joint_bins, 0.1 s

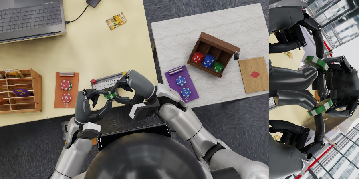R joints -10 -2 32 -98 29 8 -20, 305 13 318, -3 96 -26, 80 18 58, 6, tips 49 120 92, 41 130 117, 16 103 60, 2 115 66, -20 114 63. L joints -1 1 -36 -94 -26 23 -27, 298 31 322, 25 -97 -6, -79 -17 -59, 22, tips 57 -119 103, 45 -146 109, 21 -111 51, 1 -118 56, -19 -119 54. Camera 153 -28 1260, 16 -3 -99, -19 -98 0

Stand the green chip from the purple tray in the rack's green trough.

128 128 128 128 128 128 128 0 128 128 128 128 128 128 128 128 128 128 128 128 128 128 128 130 131 129 124 130 127 128 71 128 128 128 128 128 128 128 128 128 128 128 128 128 128 128
